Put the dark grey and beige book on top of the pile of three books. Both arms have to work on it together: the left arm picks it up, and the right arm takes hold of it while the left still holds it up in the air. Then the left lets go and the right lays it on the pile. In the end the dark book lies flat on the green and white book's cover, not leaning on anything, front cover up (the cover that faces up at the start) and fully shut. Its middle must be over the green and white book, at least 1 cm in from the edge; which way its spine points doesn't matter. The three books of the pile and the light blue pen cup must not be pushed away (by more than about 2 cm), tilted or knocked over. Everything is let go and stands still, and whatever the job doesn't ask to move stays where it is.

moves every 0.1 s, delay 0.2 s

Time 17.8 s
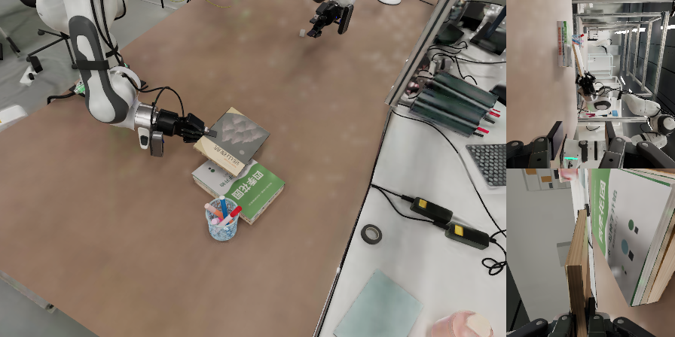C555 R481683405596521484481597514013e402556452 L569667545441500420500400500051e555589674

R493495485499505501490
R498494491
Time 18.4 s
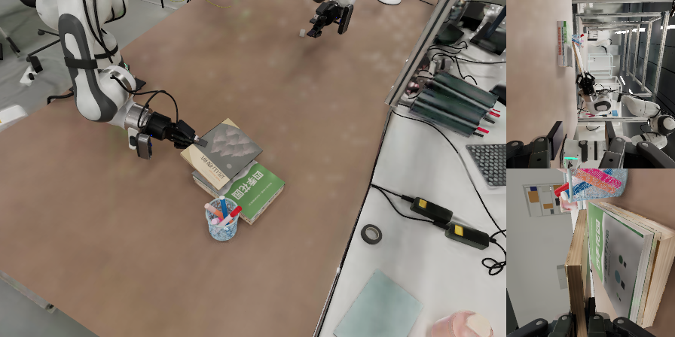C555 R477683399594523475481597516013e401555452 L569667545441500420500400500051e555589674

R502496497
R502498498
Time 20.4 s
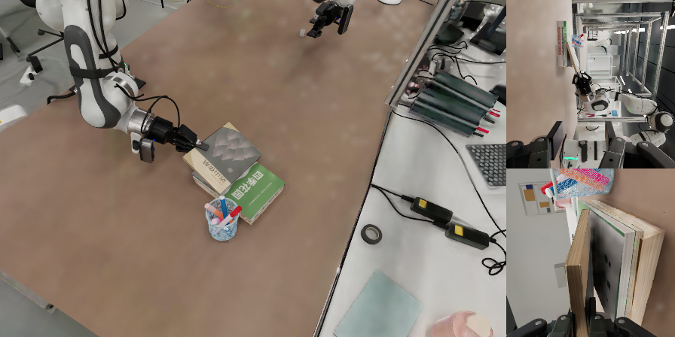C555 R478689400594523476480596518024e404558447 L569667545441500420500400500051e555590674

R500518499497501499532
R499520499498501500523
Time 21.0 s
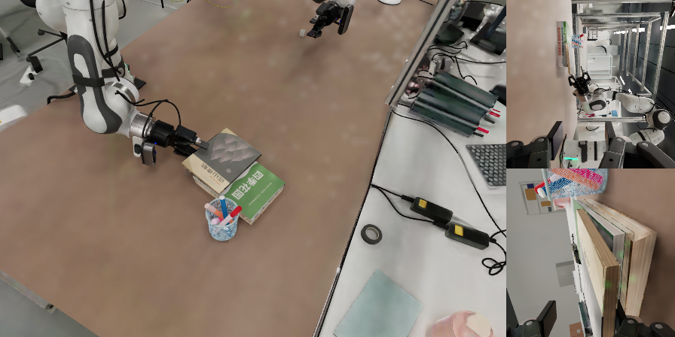C555 R479692400595523477481597517065e406561444 L569668545441500419500400500051e555590674

R499509499497502500500
R499507499497502500500
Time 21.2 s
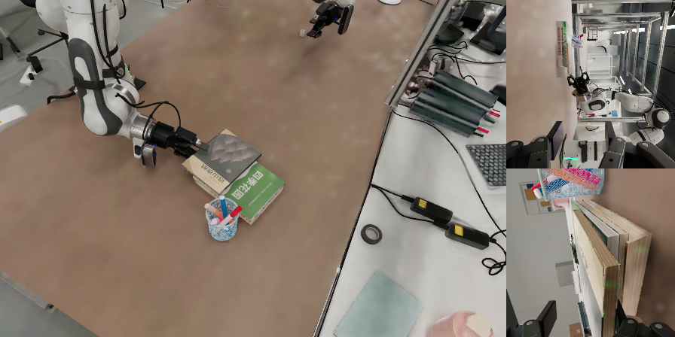C555 R479693400595523477481597517065e406562443 L569668545441500419500400500051e555590674

R499507499
R499507499
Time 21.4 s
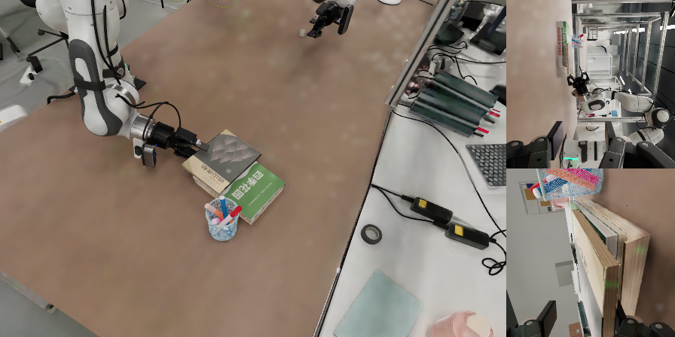C555 R479694400595523477481597517065e407562443 L569668545441500420500400500051e555590674

R499507499
R499506500
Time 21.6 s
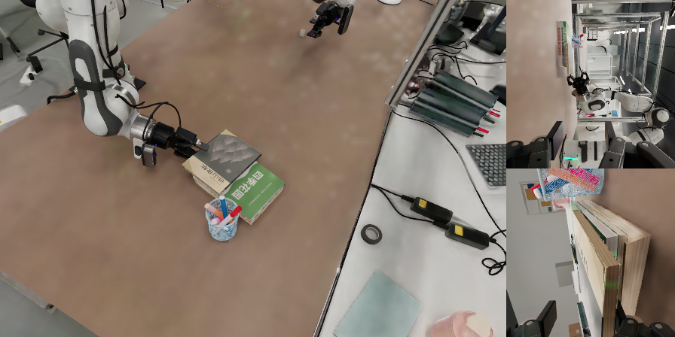C555 R479694399594522476481597516065e407563442 L569668545441500420500400500051e555590674

R499505501
R499502501
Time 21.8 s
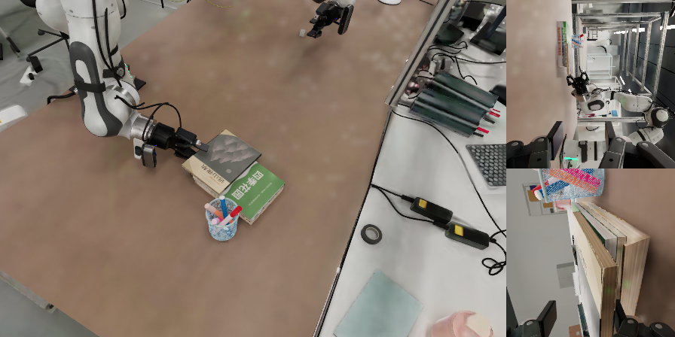C555 R478695399594522475482597515065e407563442 L569668545441500420500400500051e555590674

hold
hold
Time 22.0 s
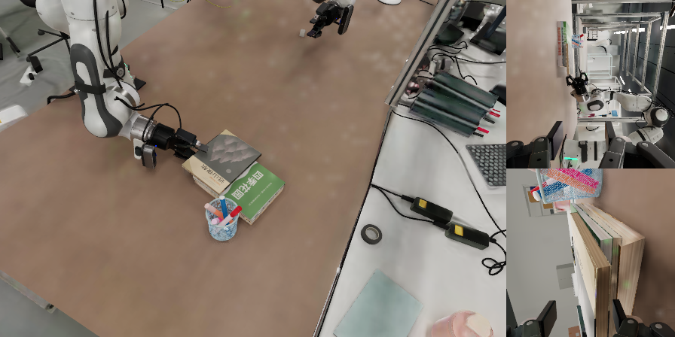C555 R478695399594522474481597515065e408564441 L569668545441500420500400500051e555590674

hold
R493498502
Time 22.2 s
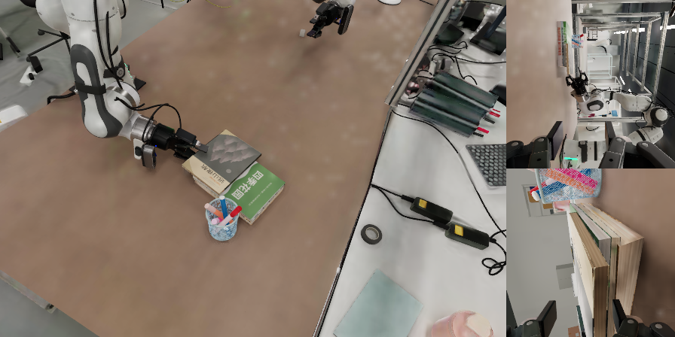C555 R478696399594522474481597515065e408564441 L569668545441500420500400500051e555590674

R485497504
R473495508
R462493511
R460480514
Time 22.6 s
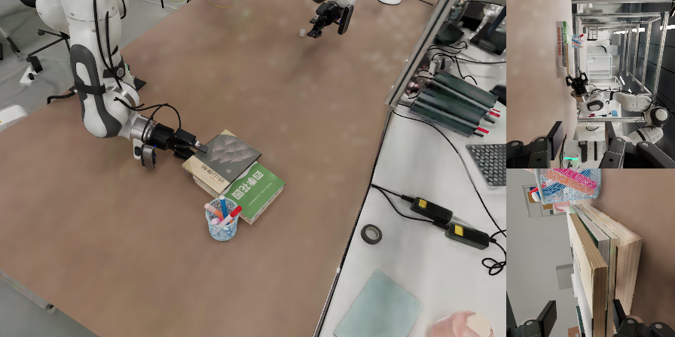C555 R476696399594523474481597515065e407564441 L569668545441500420500400500051e555590674

R462467514
R472462512
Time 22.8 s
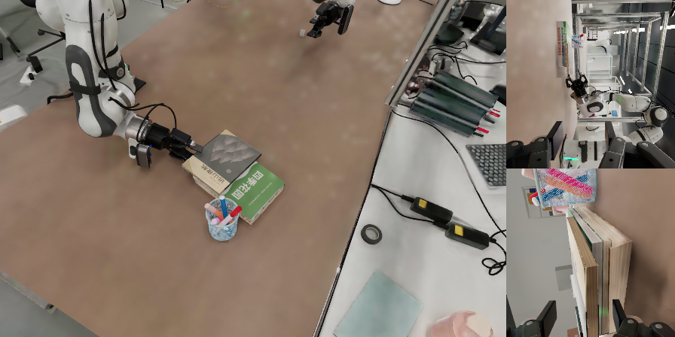C555 R471696400594523473481597516065e405563441 L569668545441500420500400500051e555590674

R481461512
R488470511
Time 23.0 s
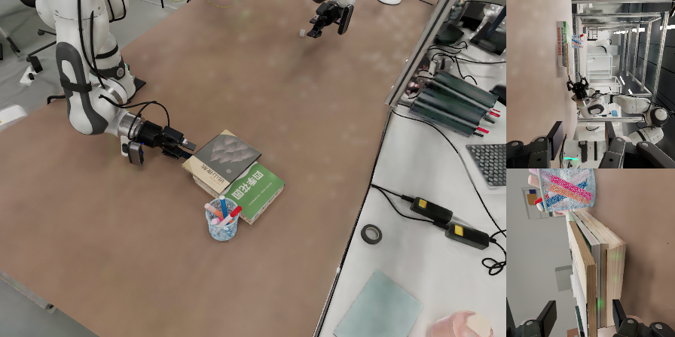C555 R466693401594523473481597515065e402561443 L569668545441500420500400500051e555590674

R492481510503498500500
R494488509503498500500
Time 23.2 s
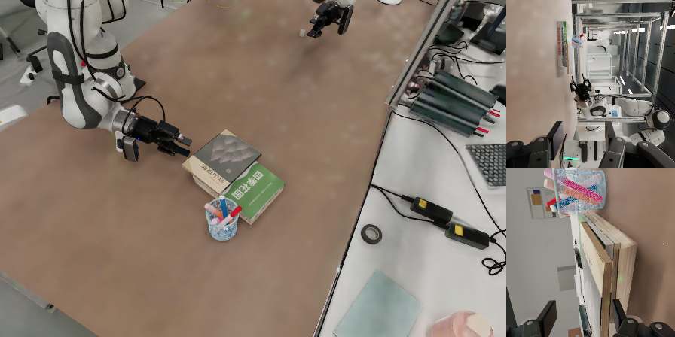C555 R465688401594521472482597513065e400558446 L569668545441500420500400500051e555590674

R494493508504498501500
R494495507504498501500
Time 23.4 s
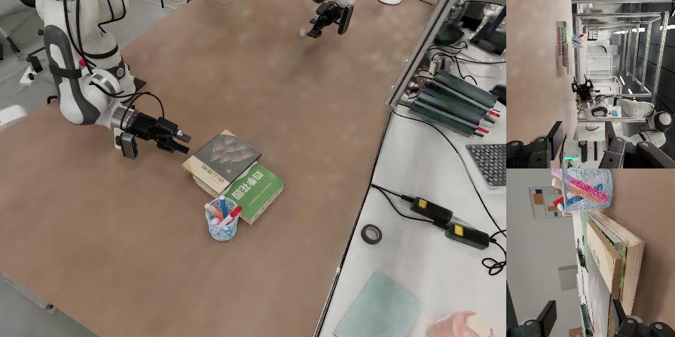C555 R465687402594521472482598513065e399557448 L569668545441500420500400500051e555590674

R494495507503498501500
R495494505
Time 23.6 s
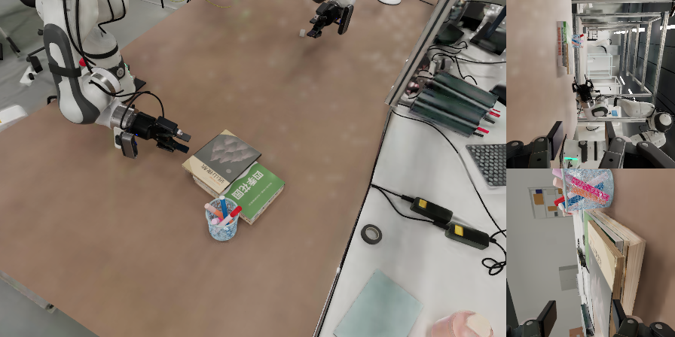C555 R465687402594521473482597514065e398556448 L569668545441500420500400500051e555590674

R496495503
R498496501
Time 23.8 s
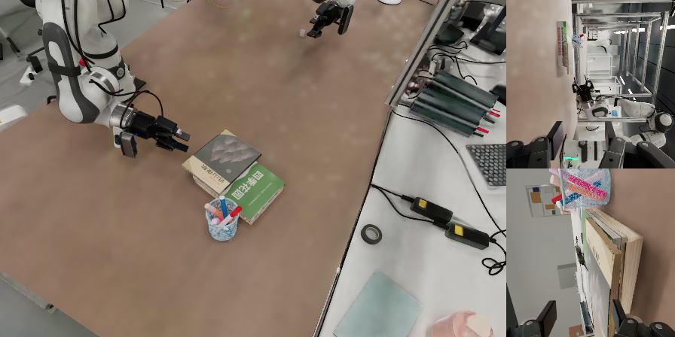C555 R464686403594522474481597515065e398556449 L569668545441500420500400500051e555590674

hold
hold
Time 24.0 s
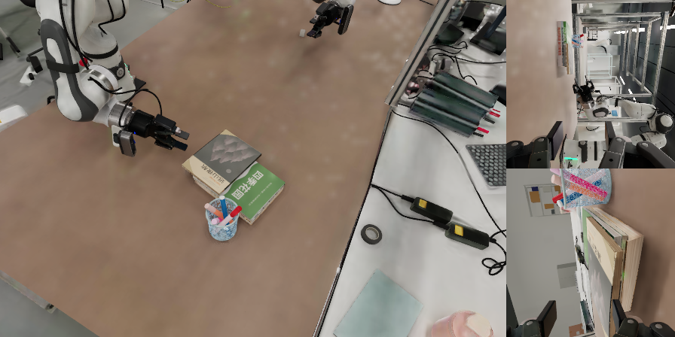C555 R463685403594522475481597515065e397555450 L569668545441500420500400500051e555590674

hold
R500503500
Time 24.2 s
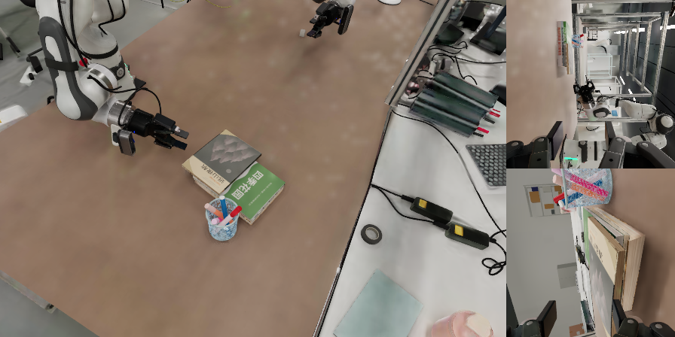C555 R463685403594522475481597515065e396555451 L569668545441500420500400500051e555590674

R500503500
R500502500
R500502500
R500502500
R500502500
R500502500
R500502500
R500502500
R500502499
R501502499
hold
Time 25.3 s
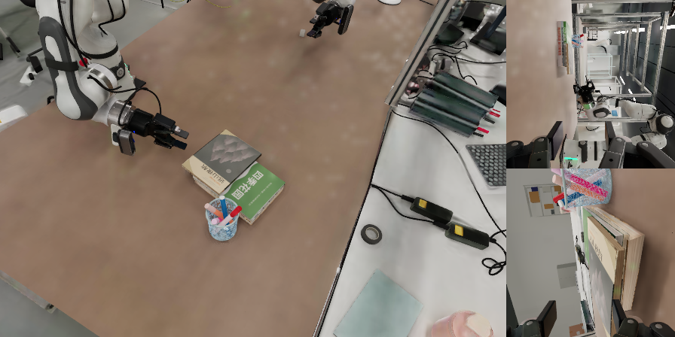C555 R463685404594522475481597516065e396555451 L569668545441500420500400500051e555590674

hold
R501499498
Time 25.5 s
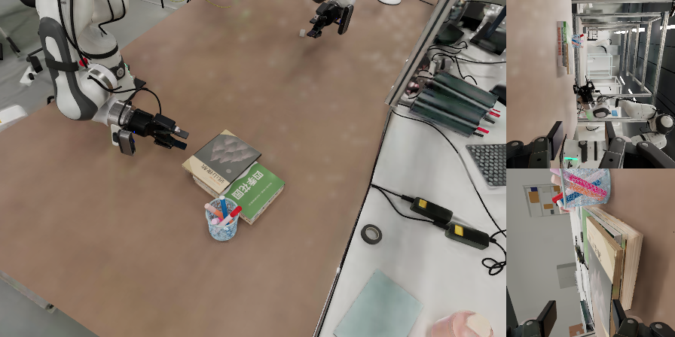C555 R463686404594523475481597516065e396555450 L569668545441500420500400500051e555590674

R501499498
hold
hold
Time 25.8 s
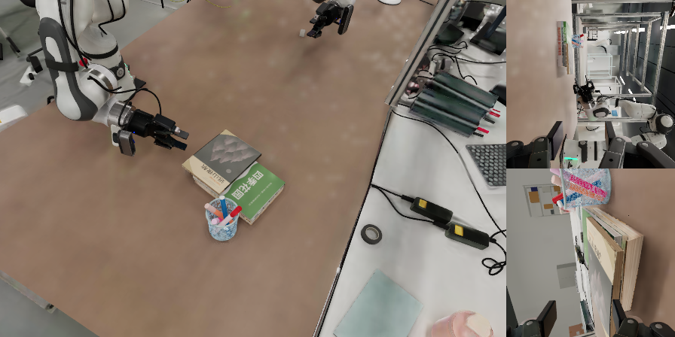C555 R463685403594522475481597516065e397555450 L569668545441500420500400500051e555590674

done
